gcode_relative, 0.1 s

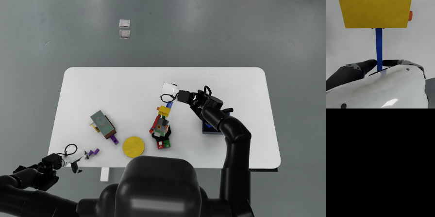R 543 -72 130, 18 -7 -98, 40 91 1, 7, tips -20 121 199, -21 156 219, -32 110 174, -53 115 167, -72 125 156. L 234 372 26, -38 -32 -87, 91 -28 -29, 63, tips 29 103 190, 30 197 197, 39 126 149, 60 131 142, 82 135 135. Camera 15 -40 1221, 40 1 -92, -2 -100 -2

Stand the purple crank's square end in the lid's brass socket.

T1 G91 G1 X0.0 Y0.0 Z0.0 A0.0 B0.0 C0.0 S0.0
T2 G91 G1 X0.5 Y1.4 Z-0.1 A0.0 B0.0 C0.0 S68.1
